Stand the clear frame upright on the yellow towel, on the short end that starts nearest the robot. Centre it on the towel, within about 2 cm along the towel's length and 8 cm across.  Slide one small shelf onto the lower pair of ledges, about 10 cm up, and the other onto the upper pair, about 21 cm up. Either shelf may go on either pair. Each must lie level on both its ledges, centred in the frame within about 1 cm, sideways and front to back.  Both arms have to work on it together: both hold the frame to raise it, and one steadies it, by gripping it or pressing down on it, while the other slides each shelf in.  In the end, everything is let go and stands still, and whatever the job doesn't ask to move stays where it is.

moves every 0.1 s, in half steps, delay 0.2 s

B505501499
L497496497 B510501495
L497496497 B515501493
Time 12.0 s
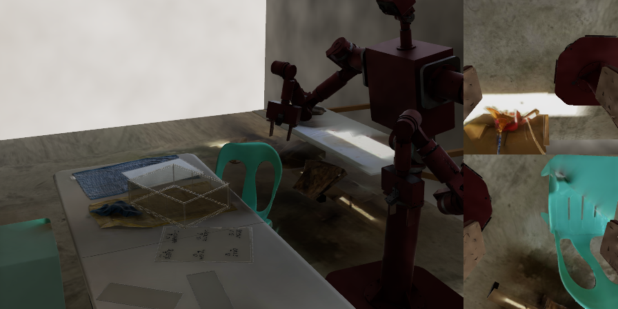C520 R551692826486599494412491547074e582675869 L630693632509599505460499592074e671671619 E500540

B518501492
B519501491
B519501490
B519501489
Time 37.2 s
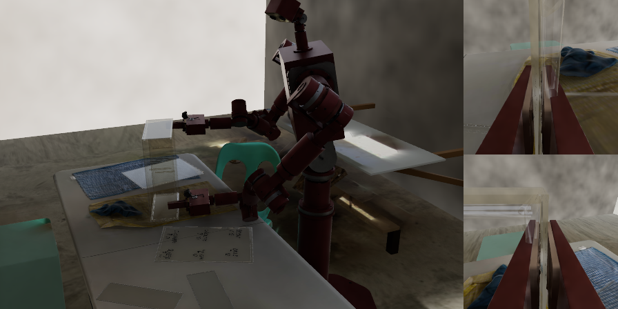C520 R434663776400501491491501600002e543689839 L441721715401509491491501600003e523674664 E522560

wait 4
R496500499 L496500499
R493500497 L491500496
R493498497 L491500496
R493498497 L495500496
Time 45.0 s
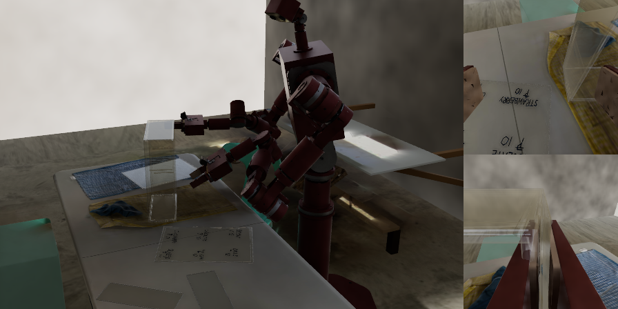C520 R433663776400501490490500600002e543689838 L464692699416554492489499599073e520674635 E522560

L513578382512480496500e580522396
L524586359510478497500e599514382
L541586340507480499500e614498371
L555576326504482500500e626476363
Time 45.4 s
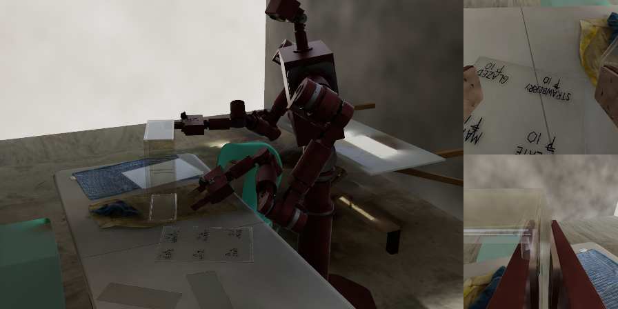C520 R433663776400501490490500600002e543689838 L466708675419557485475490596073e535677616 E522560

L568562320500486500500e630450364
L578546322496494500500e625424369
L582526339492502499500e612400381
L586510354491508496500e597380392
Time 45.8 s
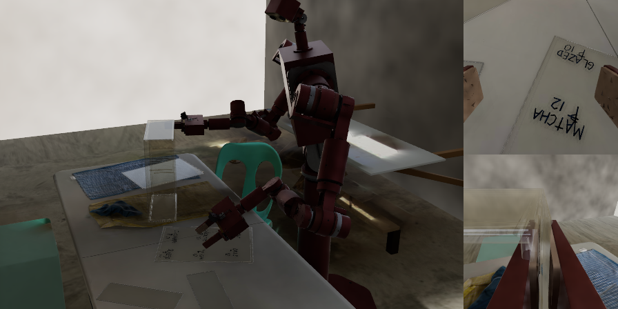C520 R433663776400501490490500600002e543689838 L482722635420556478466489593073e562664586 E522560

L582498376491514494500e575368409
L577490399491518490500e551366426
L568486422490520487500e529372443
L559484444492522488500e513384458
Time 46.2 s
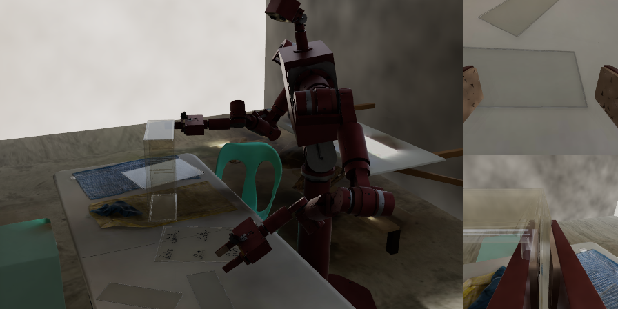C520 R433663776400501490490500600002e543689838 L496721612421558482474494596073e576643569 E522560

L548486461494520487500e503404471
L536490475496514490500e497430481
L520496487499508493500e495460491
L509498495e497484497
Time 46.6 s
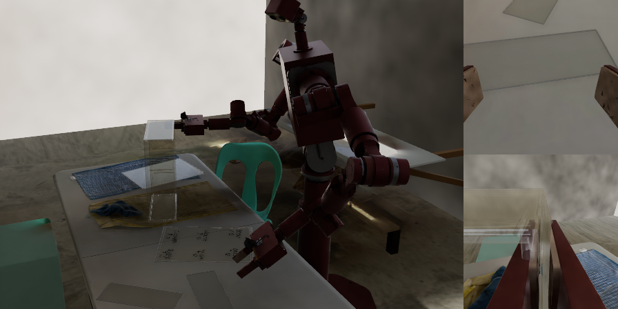C520 R433663776400501490490500600002e543689838 L506718603424564490487500599073e579624562 E522560

L503500499
L500500500
hold
hold
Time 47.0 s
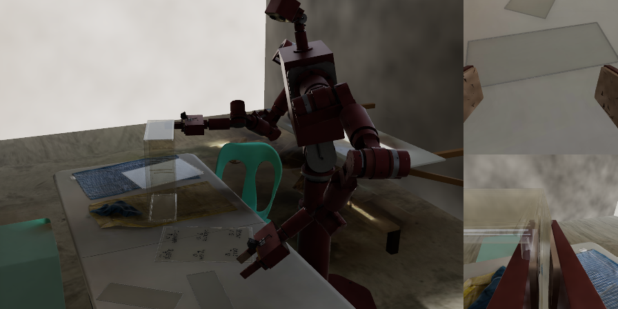C520 R433663776400501490490500600002e543689838 L507718602425565491488500599073e578620561 E522560

L497502497e502504501
L487504488496496500500e501510503
L475506475491492501500e500518504
L463508464489490500500e502524505
L458512455488488497500e501528507
L453514451489484496500e499536508
